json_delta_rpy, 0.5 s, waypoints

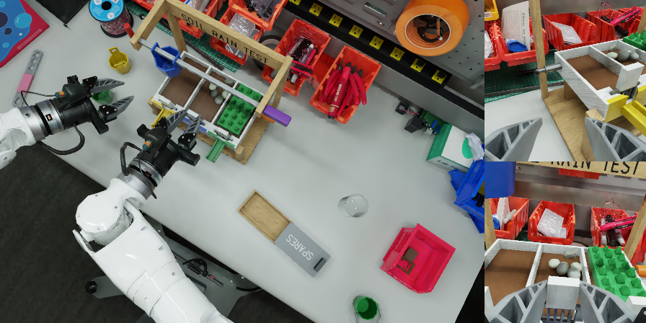R 641 107 171, 95 -5 -32, -2 -100 9, 26. L 627 285 143, 79 -44 -43, -49 -87 0, 37. Camera 488 -102 921, 16 8 -98, 47 -88 0

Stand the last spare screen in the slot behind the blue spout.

{"right": {"position": {"x": -0.4, "y": 0.3, "z": -21.4}, "rotation": {"roll": 0.1, "pitch": 0.2, "yaw": 0.0}, "grip": 0.15}, "left": {"position": {"x": 0.0, "y": 0.1, "z": 0.0}, "rotation": {"roll": -0.1, "pitch": 0.0, "yaw": 0.0}, "grip": 0.46}}
